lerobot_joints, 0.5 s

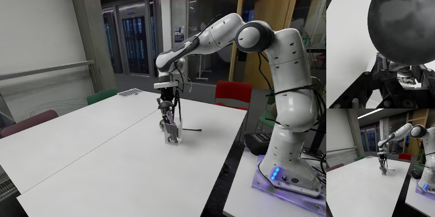R joints -3 21 0 -100 18 104 53, 576 44 240, -26 30 -92, 87 48 -9, 42. Camera 90 750 657, 54 -73 -41, -81 -58 -5
{"j1.pos": -3.1, "j2.pos": 20.9, "j3.pos": 0.3, "j4.pos": -100.0, "j5.pos": 17.9, "j6.pos": 103.8, "j7.pos": 52.5, "grip.pos": 48}

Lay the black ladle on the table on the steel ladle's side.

{"j1.pos": -3.1, "j2.pos": 20.9, "j3.pos": 0.3, "j4.pos": -100.0, "j5.pos": 17.9, "j6.pos": 103.8, "j7.pos": 52.5, "grip.pos": 48}
